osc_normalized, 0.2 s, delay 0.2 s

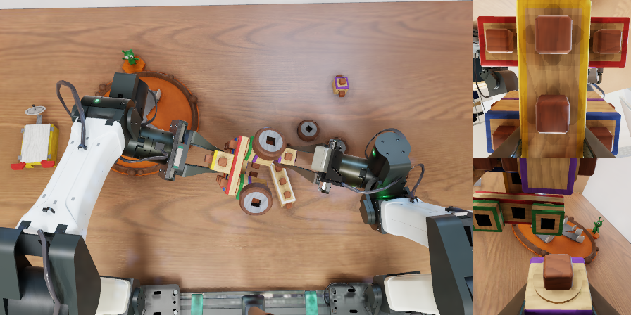R 271 -70 160, 29 95 -11, 91 -24 35, 31. L 245 69 220, -11 -90 -41, 92 -25 29, 31. Camera 23 33 887, 32 0 -95, -1 -100 0

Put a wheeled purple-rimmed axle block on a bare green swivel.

[-0.003, 0.003, 0.000, 0.000, 0.000, 0.000, 1.00, -0.004, 0.001, -0.002, 0.000, 0.000, 0.000, 1.00]
